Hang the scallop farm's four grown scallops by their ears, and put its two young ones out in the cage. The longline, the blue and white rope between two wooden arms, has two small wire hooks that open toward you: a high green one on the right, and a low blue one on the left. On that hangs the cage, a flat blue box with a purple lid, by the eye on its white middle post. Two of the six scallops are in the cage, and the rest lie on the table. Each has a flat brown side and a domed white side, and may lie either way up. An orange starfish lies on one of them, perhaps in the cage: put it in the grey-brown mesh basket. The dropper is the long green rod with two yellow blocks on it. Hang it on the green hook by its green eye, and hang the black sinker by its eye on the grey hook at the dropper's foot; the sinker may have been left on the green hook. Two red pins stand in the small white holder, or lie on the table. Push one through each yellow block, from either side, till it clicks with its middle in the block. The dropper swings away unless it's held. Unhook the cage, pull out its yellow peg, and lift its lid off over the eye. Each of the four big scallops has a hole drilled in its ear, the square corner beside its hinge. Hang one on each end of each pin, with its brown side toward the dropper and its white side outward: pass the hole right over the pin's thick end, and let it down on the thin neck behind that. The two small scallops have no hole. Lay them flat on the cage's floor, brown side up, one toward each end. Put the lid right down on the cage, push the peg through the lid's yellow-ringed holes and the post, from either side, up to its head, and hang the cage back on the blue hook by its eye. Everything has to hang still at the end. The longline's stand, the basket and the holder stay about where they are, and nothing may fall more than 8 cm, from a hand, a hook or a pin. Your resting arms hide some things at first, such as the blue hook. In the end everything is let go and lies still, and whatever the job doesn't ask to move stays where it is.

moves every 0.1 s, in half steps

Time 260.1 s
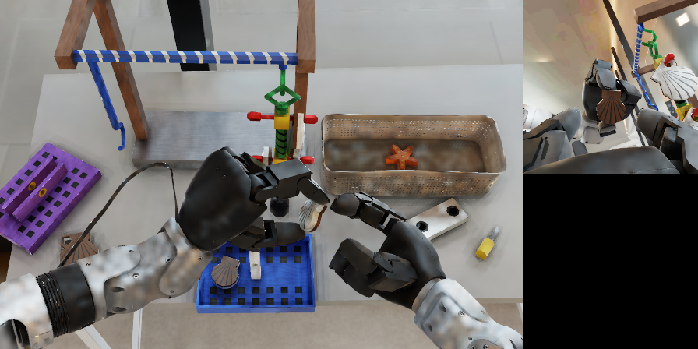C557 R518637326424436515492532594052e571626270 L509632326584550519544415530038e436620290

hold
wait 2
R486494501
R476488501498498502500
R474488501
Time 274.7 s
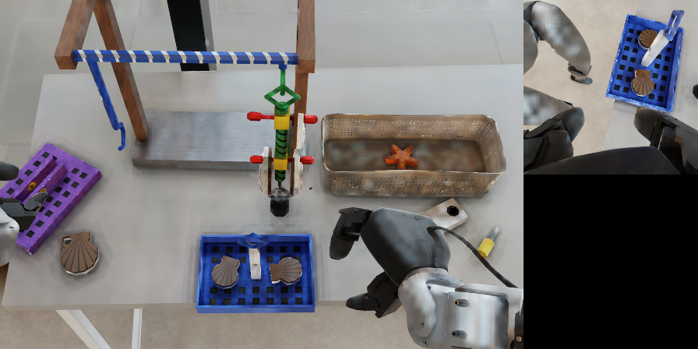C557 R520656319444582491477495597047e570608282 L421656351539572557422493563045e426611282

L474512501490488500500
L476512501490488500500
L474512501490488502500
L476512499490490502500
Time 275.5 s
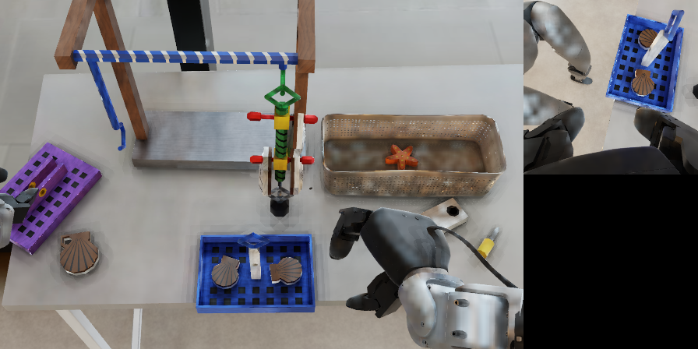C557 R520656319444582491477495597047e570608282 L416659353536575555415501553045e431613287

L488504493496500506500
L490504495496500506500
L490504495496500506500
L488504495496500506500
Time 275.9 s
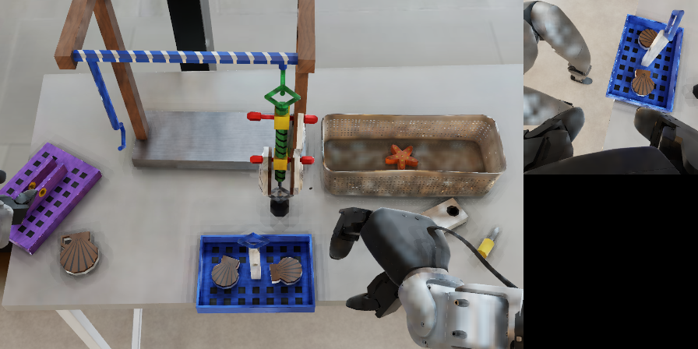C557 R520656319444582491477495597047e570608282 L416660353535576555415501552045e431613287

L492502496
L494500498
hold
hold
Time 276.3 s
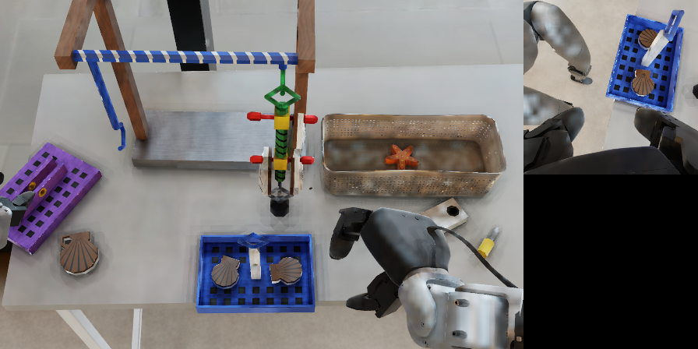C557 R520656319444582491477495597047e570608282 L415660353534577554415500553045e431613287

hold
hold
L500514500
L500526498
L496528498
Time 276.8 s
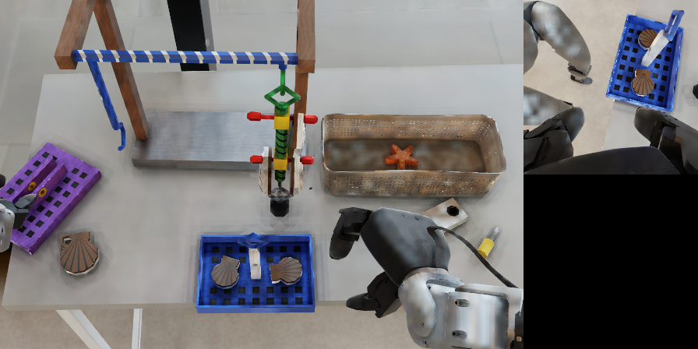C557 R520656319444582491477495597047e570608282 L415662353534577554415500553045e432614287

L496526498
L500524500
L500524500
L500518498
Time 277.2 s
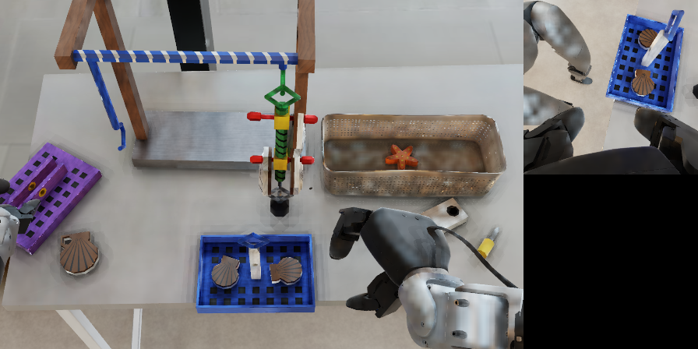C557 R520656319444582491477495597047e570608282 L415665353534577554415500553045e434617288

L498518496
L500520496
L500520498
L500514498
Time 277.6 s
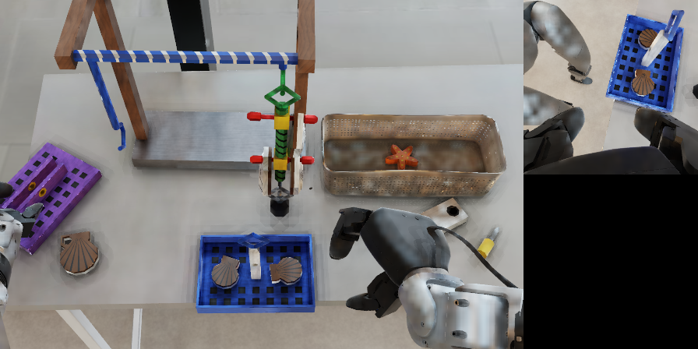C557 R520656319444582491477495597047e570608282 L415668353534577554415500552045e435619289

L498508498
L500506496
L500506496
L502506498
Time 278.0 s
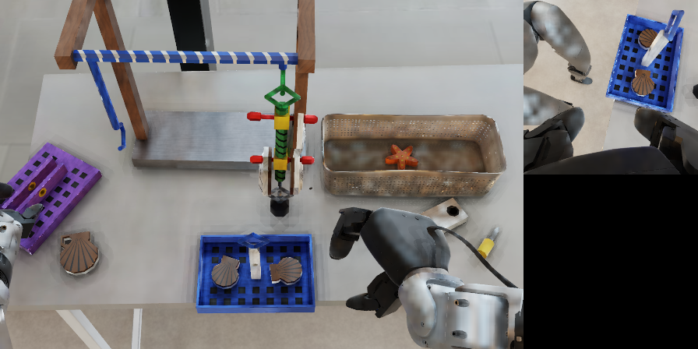C557 R520656319444582491477495597047e570608282 L415668353534577554415500553045e435619289

L500506498
L500504498
hold
hold
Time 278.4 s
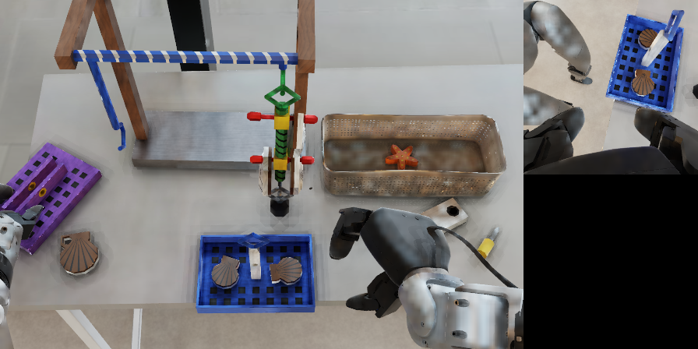C557 R520656319444582491477495597047e570608282 L415669353534577554415500553045e435619289

L502502500500500500460
L500500500500500500460
L500500500500500500468
L500500500500500500478
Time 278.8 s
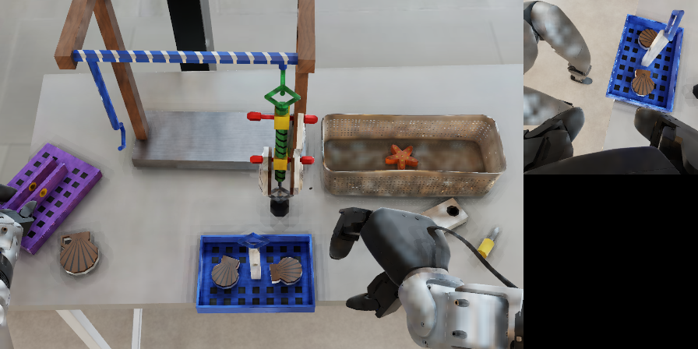C557 R520656319444582491477495597047e570608282 L415669353533577554415500553025e435619289

L500500500500500500478
L500500500500500500478
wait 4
L502480500
L502462498
L517442489500506500490
L539434484502512496490
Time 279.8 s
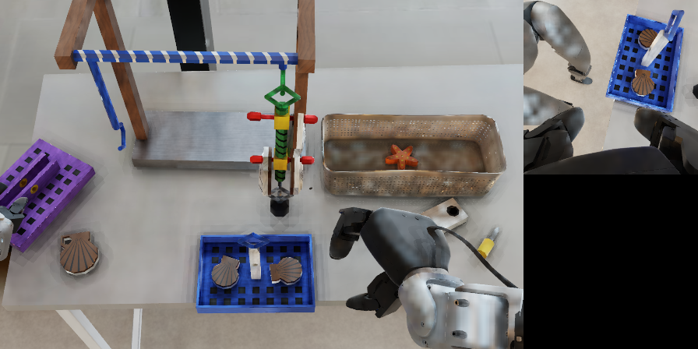C557 R520656319444582491477495597047e570608282 L414662350532579553416498554025e430614285

L558428467502520496490
L582432458502528494490
L592444457502532494490
L590454461502532494490
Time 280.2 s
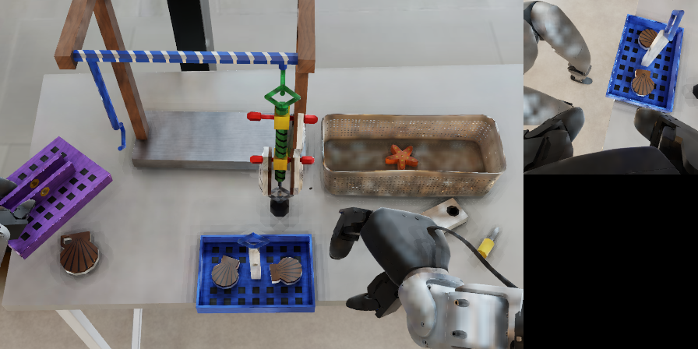C557 R520656319444582491477495597047e570608282 L424652343540579548424498565025e423604276

L577460468502526496490
L575464472502526496490
L577464474502528498490
L573464480504528498490
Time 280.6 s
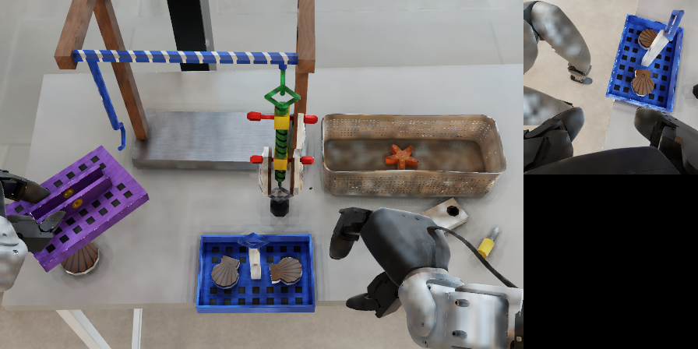C557 R520656319444582491477495597047e570608282 L436647337547579540436500577025e421600273

L575464480504530498490
L577466480504530498490
L573466482504530498490
L575466482504530498490
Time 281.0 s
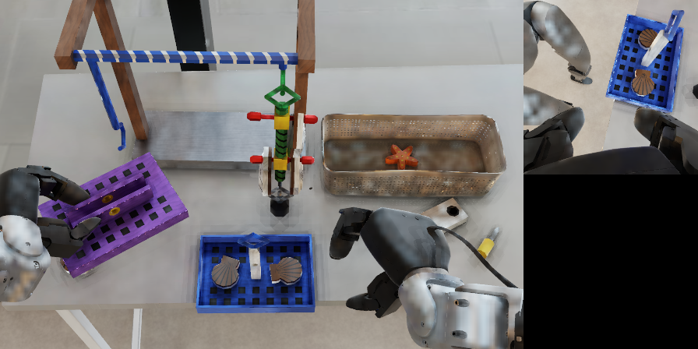C557 R520656319444582491477495597047e570608282 L448643333554578531450500587025e421598272

L575466480502530500490
L575468478502528500490
L575472478502530500490
L579472478502532498490
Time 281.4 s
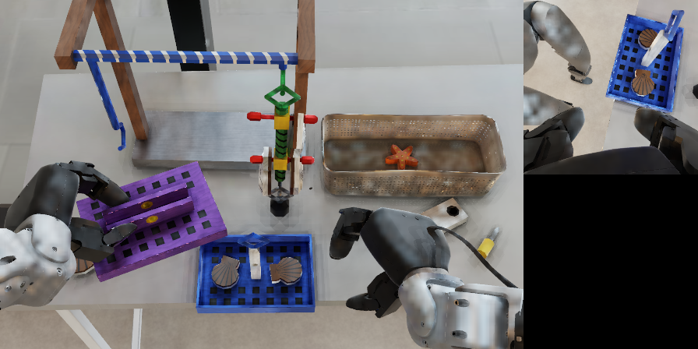C557 R520656319444582491477495597047e570608282 L459639329558579523464500593025e422597273

L575474482502530498490
L578480488502530498490
L574486494502528500490
L568488497504526500490
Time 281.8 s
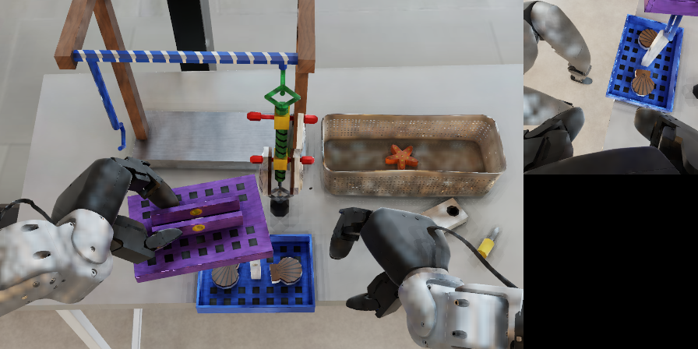C557 R520656319444582491477495597047e570608282 L474637326561578510484501599025e425599280

L540490500502516498490
L532492504504514498490
L532494508504514500490
L535494510506514500490
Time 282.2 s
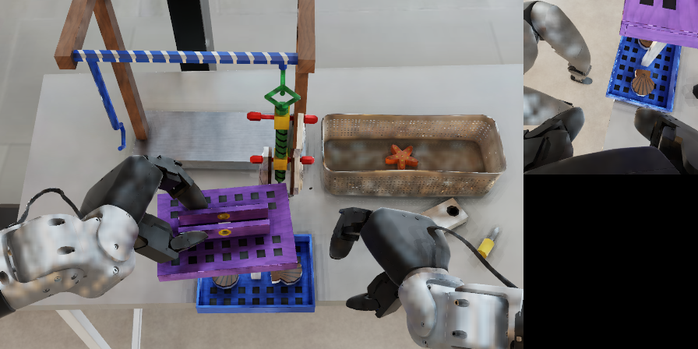C557 R520656319444582491477495597047e570608282 L480637326562578503493501600025e427600284

L528496509504510500490
L522494509504508500490
L520492509504508498490
L520492509504508498490
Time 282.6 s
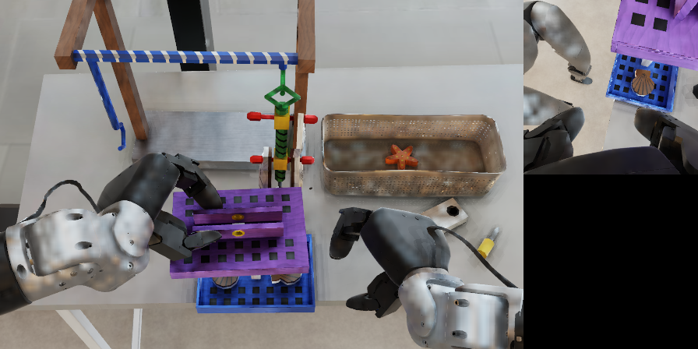C557 R520656319444582491477495597047e570608282 L484638327562579500498501600025e429601287

L520492509504508498490
L522490509504508498490
L514490507506506498490
L510490505506502498490
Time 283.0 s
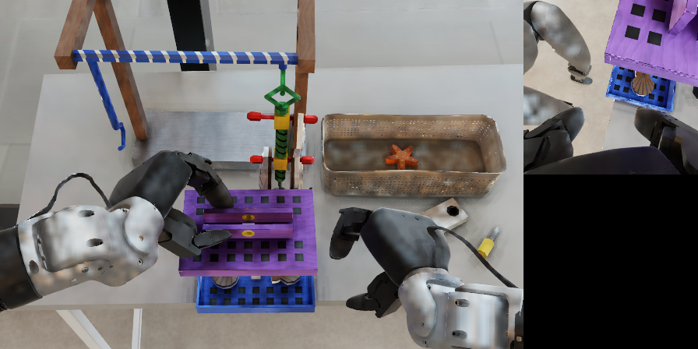C557 R520656319444582491477495597047e570608282 L486638327562578498502501600025e431602288

L506488506
L506488506
L506490504
L506490504
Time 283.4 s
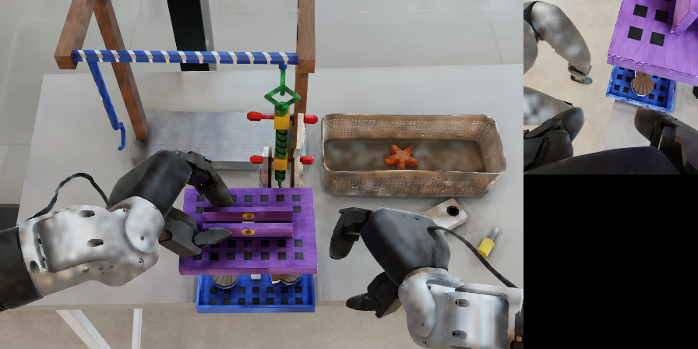C557 R520656319444582491477495597047e570608282 L486638327562579499502500600025e431602288

L506490504
L504492502
L502496502
hold
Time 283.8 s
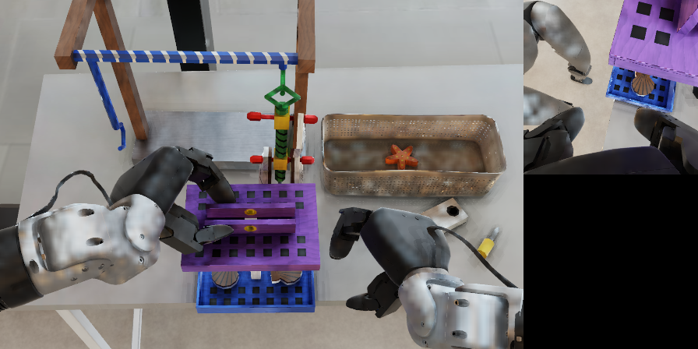C557 R520656319444582491477495597047e570608282 L487637328563578500502499600025e431602288

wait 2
L500514500
L502530500
L502538502500502500490
L500540502
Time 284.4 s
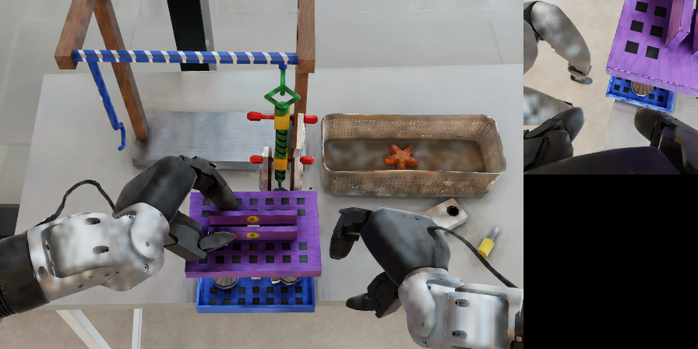C557 R520656319444582491477495597047e570608282 L487641328563577499502500600025e431604289

L498526502
L500524500498500500490
L500524500
L498526498
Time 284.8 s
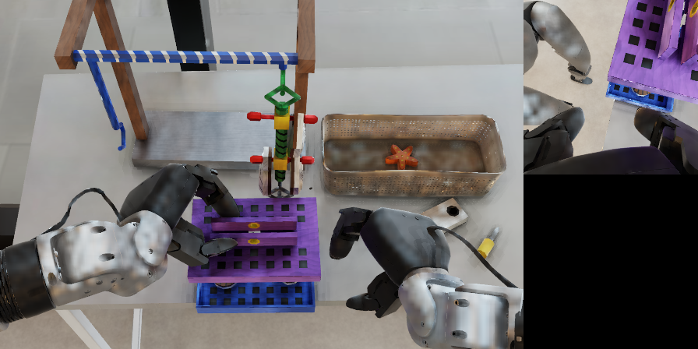C557 R520656319444582491477495597047e570608282 L487646328564577499502500600025e431607289

L498516498
L500514498
L500516498
L500520498
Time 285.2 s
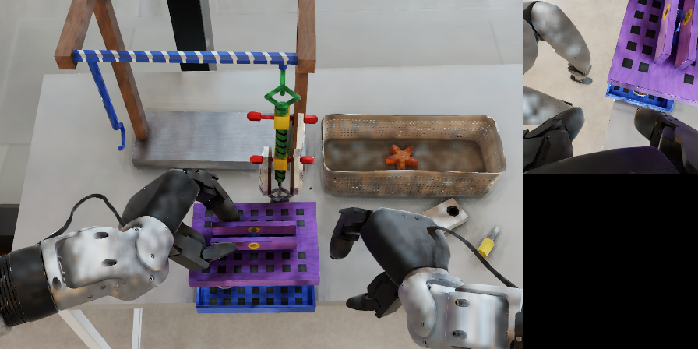C557 R520656319444582491477495597047e570608282 L487648328564577499502500600025e431608289

L500520498
L500516498
L500510498
L498504498
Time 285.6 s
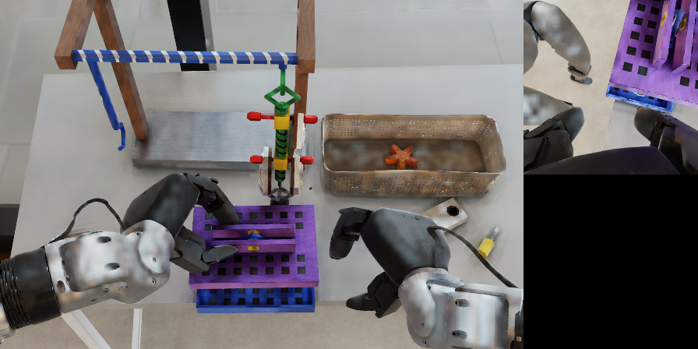C557 R520656319444582491477495597047e570608282 L487650328564577499502500600025e432610289

L500504498
L498504498
L498504498
hold
hold
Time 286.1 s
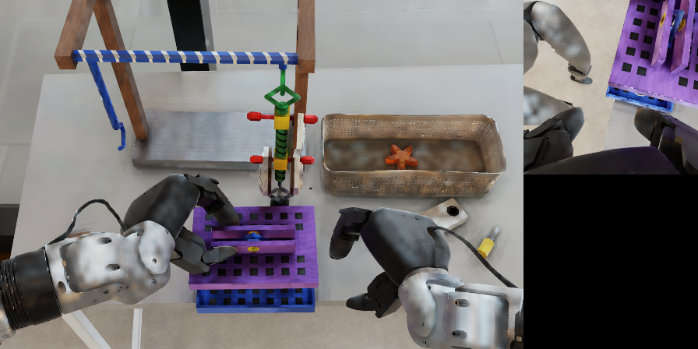C557 R520656319444582491477495597047e570608282 L487651328563577499502500600025e432610289

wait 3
L500506498
L502512498500502500490
L502518500
L502520502
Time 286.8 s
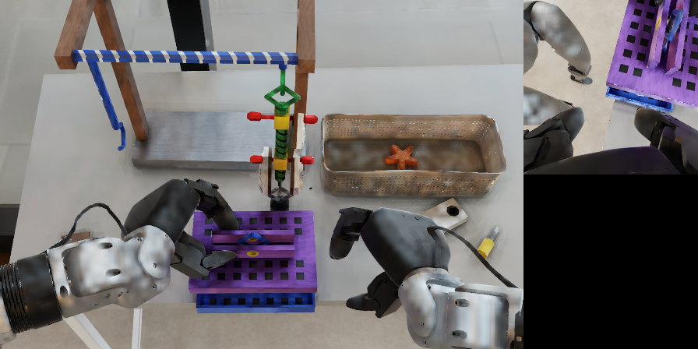C557 R520656319444582491477495597047e570608282 L487652328563578498502500600025e432611288

L502530502
L502534502
L502524502
L500520502
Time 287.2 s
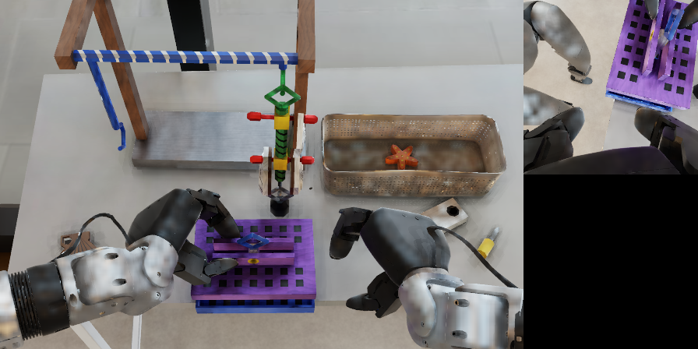C557 R520656319444582491477495597047e570608282 L487658328563578498502500600025e432614288

L502520502
L502522500
L502520502
L502512502
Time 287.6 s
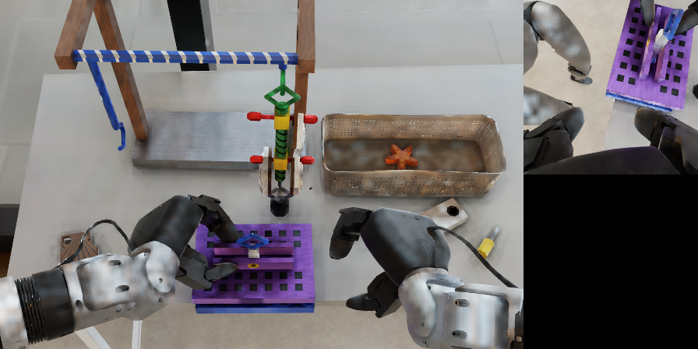C557 R520656319444582491477495597047e570608282 L487661328563578498502500600025e433616288

L504512500
L502514500
L502518500
L502512502
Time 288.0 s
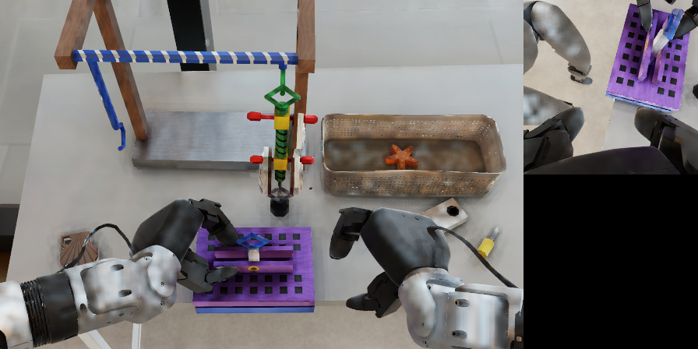C557 R520656319444582491477495597047e570608282 L487663328563578499502500600025e433617288

L504506500
hold
hold
hold
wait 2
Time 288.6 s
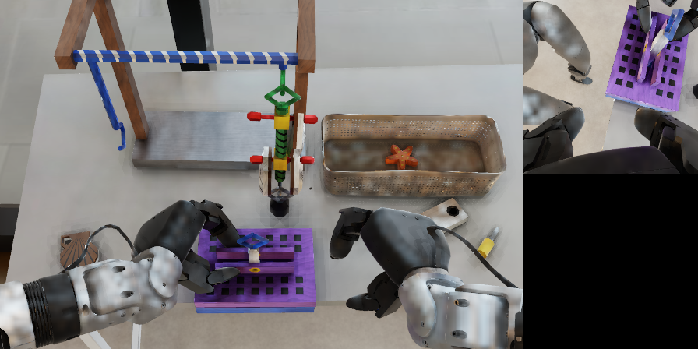C557 R520656319444582491477495597047e570608282 L487664328563578498503500600025e434617288

hold
hold
R500500500500500500482 L500500500500500498523
R500500500500500500482 L500500500500500498523
R500500500500500500487 L500500500500500500520
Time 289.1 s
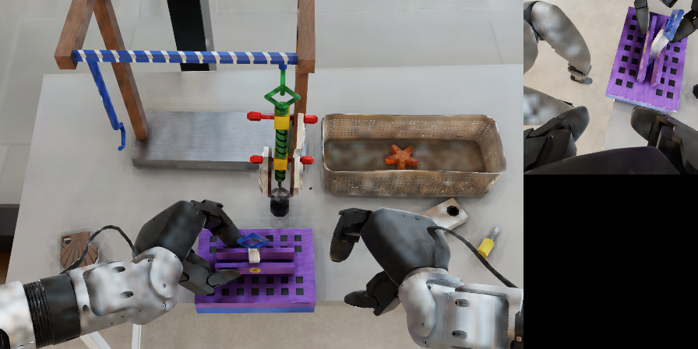C557 R520656319444582491477495597037e570608282 L487664328564577498503500600031e434618288

R500500500500500500494 L498502500500500500513
L498502500500500500510
L498500500500500500508
L500500500500500500507
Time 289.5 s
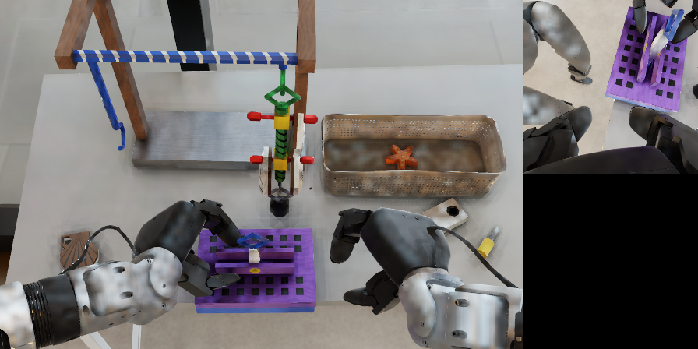C557 R520656319444582491477495597034e570608282 L487664328564577498503500600037e433617288

L498500500500500500506
L498500500500500500506
R524502505507494488500 L496476500500502500506
R549504512515488475500 L494452500502502502505
R561504513518484469500 L486432499504508498505
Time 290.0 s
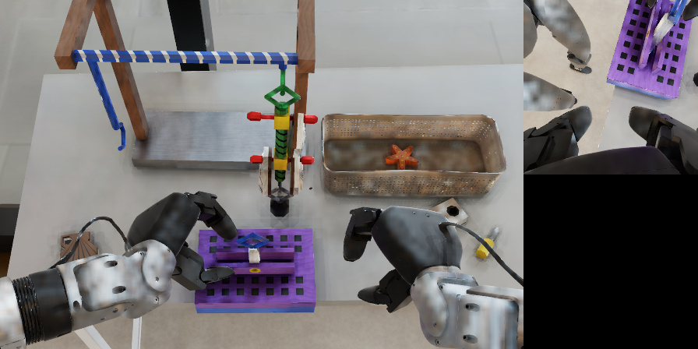C557 R526657320452587493473493596034e572606280 L485659329563578499504498600038e432614287

R555504513518482469500 L480426497504512494505
R542504508515486475500 L480438497506512492505
R538502508515488477500 L478436499509516490505
R539502510513488479500 L472432501511520487505
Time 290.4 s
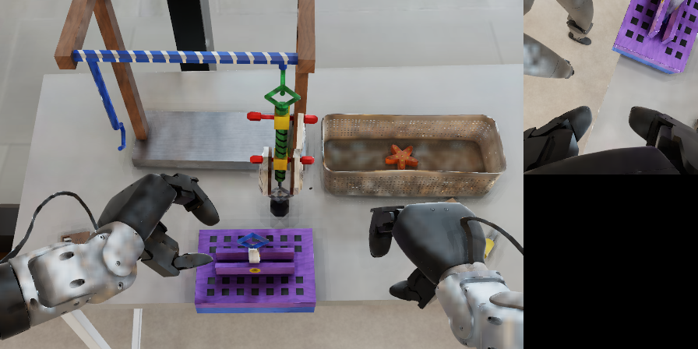C557 R533657321465594498464489593034e574604278 L480649328565576497510496599038e427607283

R543502512515486477500 L462424504513522487505
R530502509509490484500 L478446503511516489505
R530502507509492484500 L478446505511516489505
R534500508511490481500 L468440508511516489505
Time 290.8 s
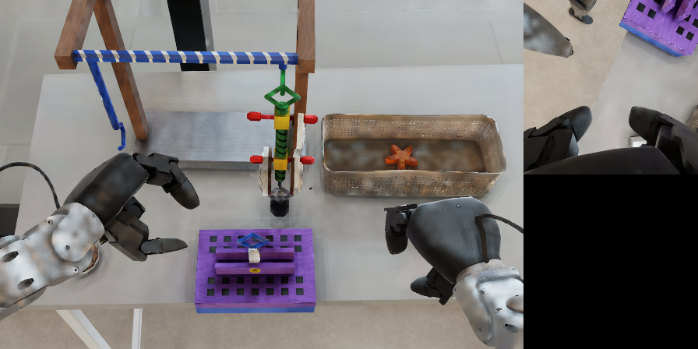C557 R539658323475597502458488590034e575602276 L474639328569572494520489597038e423601277

R543500510515488477500 L454428508515518489505
R530500509509492482500 L470448505512514491505
R539502510511490477500 L488472505506508494505
R553504513517486471500 L498488504502502498505
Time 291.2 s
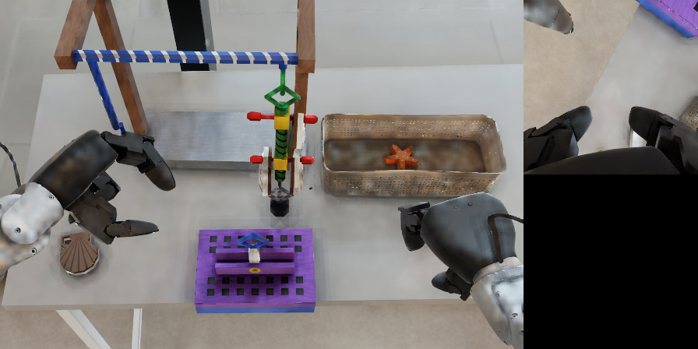C557 R544658324484599506452487587034e575601274 L470632329572569492527484595038e422598273

R569504515520482465500 L498494504502498498505
R569504515522482465500 L498494504502498498505
R571504515522482463500 L498494504502498498505
R571504517522482463500 L498494504502498498505
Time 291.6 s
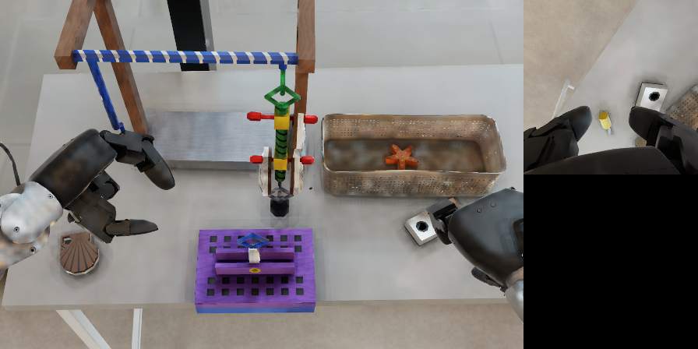C557 R556658326503598518441487580034e576600272 L470632329572569492526483595038e422598273

R575506514520482463500 L498496502502498500505
R575506512518484463500 L498498502502498500505
R550504508513490475500e504512492 L498498502500500500505
R544504506511490477500e504514492 L500500500500500500505
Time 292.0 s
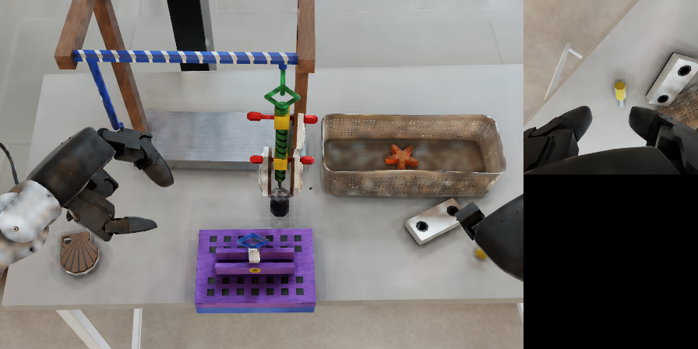C557 R567659328520593529432492572034e577602272 L469631329572569493526482595038e422598273

R541500510513490479500 L500500500500500500505
R547496516515490477500 L502500500500500500505
R531498510509494486500 L500500500500500500505
R526500507507494488500 L500500500500500500505
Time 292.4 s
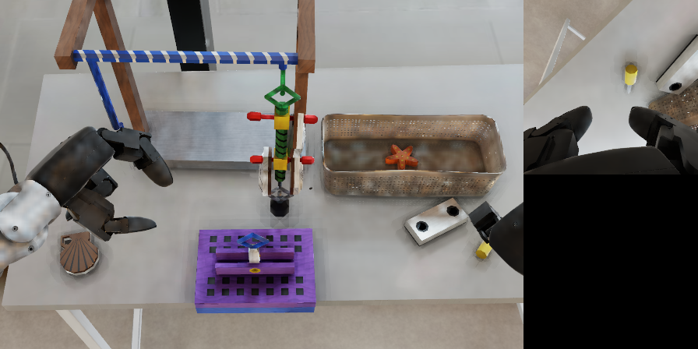C557 R573659330528589537427495568034e577604271 L469631330572569494526482595038e422598273

R526502503507496488500 L500500500500500500505
R528504503505496488500 L502500500500500500505
R526502503505498488500 L500500500500500500505
R524502503505498490500 L500500500500500500505
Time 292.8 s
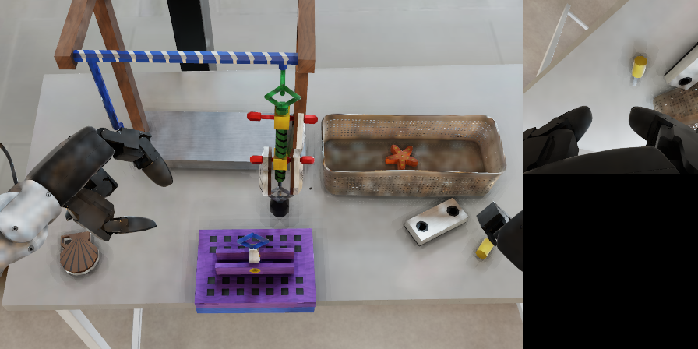C557 R576659331532585542424497565034e577605272 L469631330572569494526482595038e422598273

R524502501505498490500 L500500500500500500505
R526502503505498490500 L500500500500500500505
R522500501504498492500 L500500500500500500505
R514500499502500494500 L500500500500500500505
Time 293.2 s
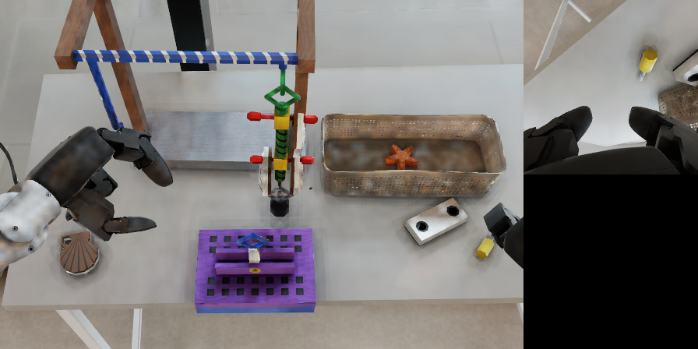C557 R579659332534582545422498563034e576606272 L469631330572569494526482595038e422598273

R510500498 L500500500500500500505
R508502498 L500500500500500500505
R510502498 L500500500500500500505
R510502498 L500500500500500500505
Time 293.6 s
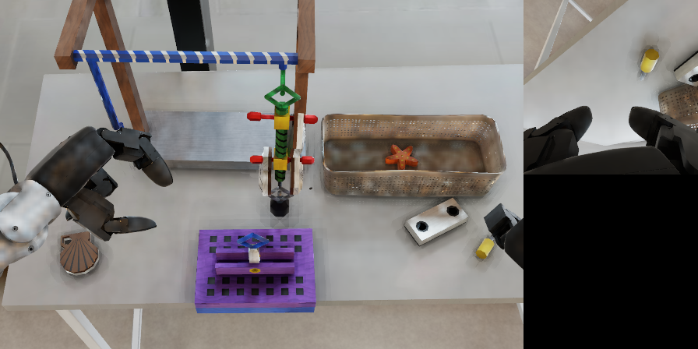C557 R579660332535582545422499563034e576606272 L469631330572569494526482595038e422598273

R508500500 L500500500500500500505
R504500500 L500500500500500500505
L500500500500500500505
L500500500500500500505
L500500500500500500505
R482512503 L500500500500500500505
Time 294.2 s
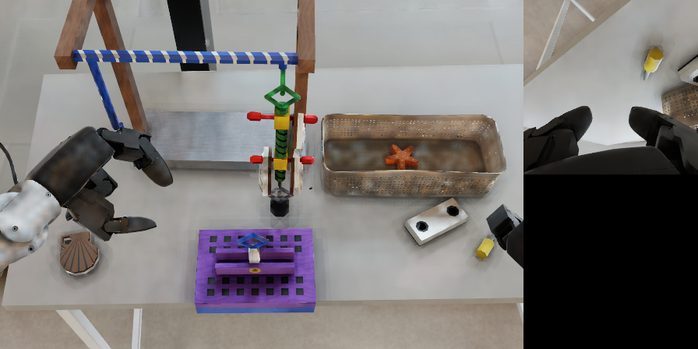C557 R580660332536582545423499563034e576607273 L469631330572569494526482595038e422598273

R462526506 L500500500500500500505
R446536507 L500500500500500500505
R448532507 L500500500500500500505
R464520506 L500500500500500500505
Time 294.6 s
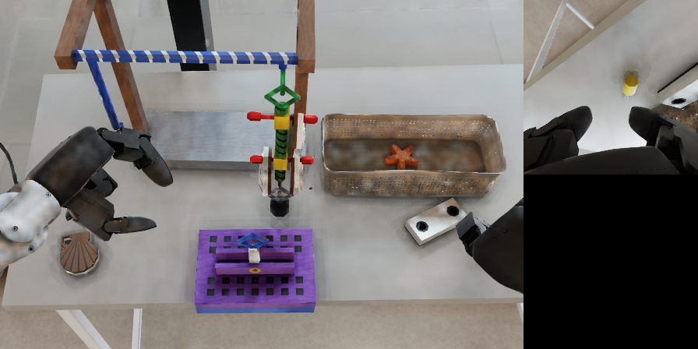C557 R572666332536582545422500563034e575610275 L469631330572569494526482595038e422598273

R476518507 L500500500500500500505
R476520509 L500500500500500500505
R478520509500498500500 L500500500500500500505
R490516508 L500500500500500500505
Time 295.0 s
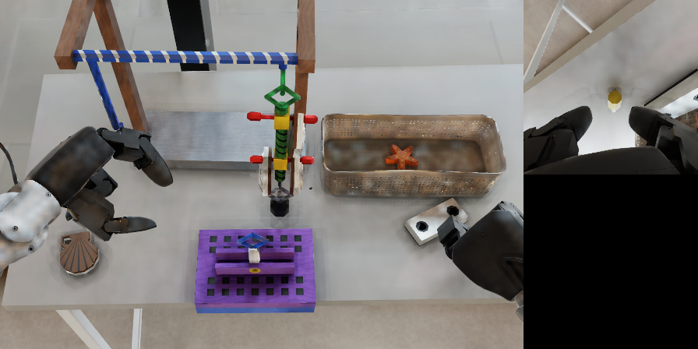C557 R568669333536582545422500562034e573613277 L469631330572569494526482595038e422598273

R498514508 L500500500500500500505
R498514508 L500500500500500500505
R498508508 L500500500500500500505
R500508508 L500500500500500500505
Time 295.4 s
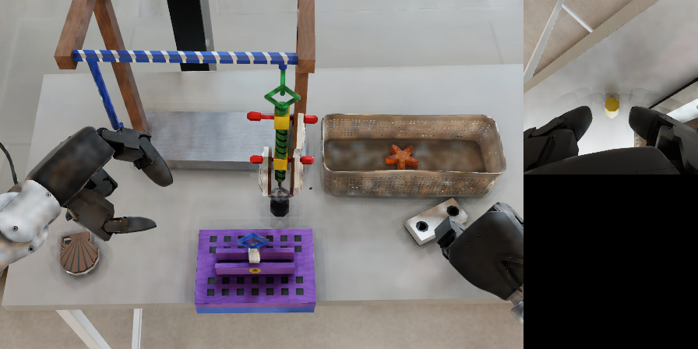C557 R568671335536581545422500562034e571616278 L469631330572569494526482595038e422598273

R502510508 L500500500500500500505
R502514508 L500500500500500500505
R502508506 L500500500500500500505
L500500500500500500505
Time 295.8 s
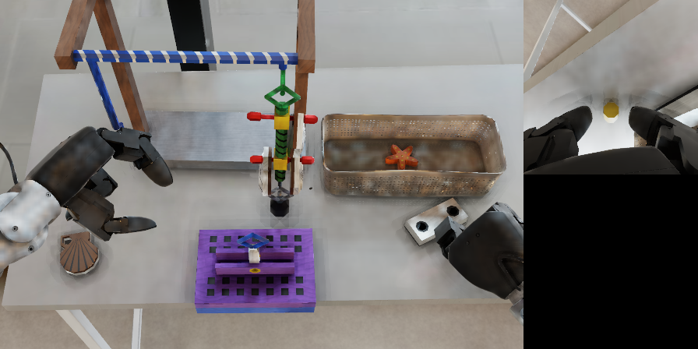C557 R568673336536582545422500562034e570618279 L469631330572569494526482595038e422598273

L500500500500500500505
L500500500500500500505
L500500500500500500505
R498500500500502502468 L500500500500500500505
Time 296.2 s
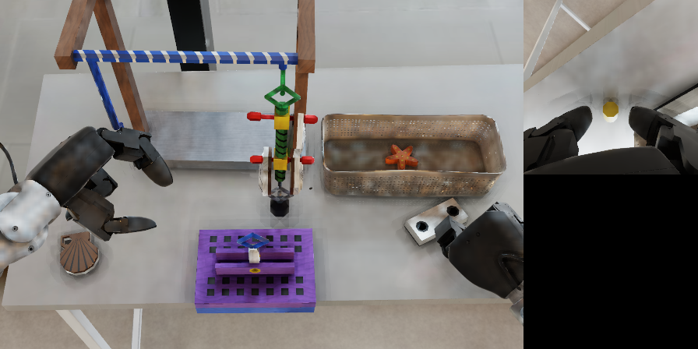C557 R568673336536582545422500562029e570618279 L469631330572569494526482595038e422598273

R500500500500502502468 L500500500500500500505
R500500500500500502479 L500500500500500500505
R500500500500500500493 L500500500500500500505
R500500500500500500493 L500500500500500500505
